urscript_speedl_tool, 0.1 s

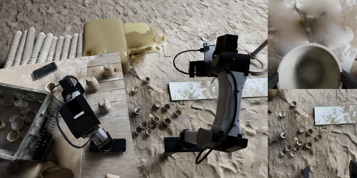R 297 584 401, 0 87 49, 100 0 1, 98. L -397 837 435, -40 73 54, 81 0 59, 68. Camera 892, -2 88 47, 100 2 0

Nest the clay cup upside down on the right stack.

speedl(in_tool([0.096, -0.022, 0.063, 0.09, 0.25, 0.08]), a=5) # right
rq_move(0) # right
speedl(in_tool([0.072, 0.036, -0.048, -0.16, 0.02, -0.14]), a=5) # left
rq_move(82) # left
